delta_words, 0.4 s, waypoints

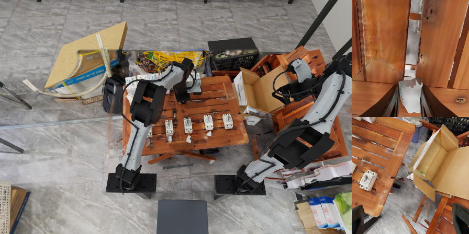R 414 620 442, -29 81 51, 87 0 49, 98. L 34 870 553, 13 99 2, 23 -1 -97, 26. Camera 883, 0 89 46, 100 0 0

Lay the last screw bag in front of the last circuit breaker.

R right 0 tipaway 0 open 1 L left 1 down 2 near 2 tipnear 1 ccw 1 close 16
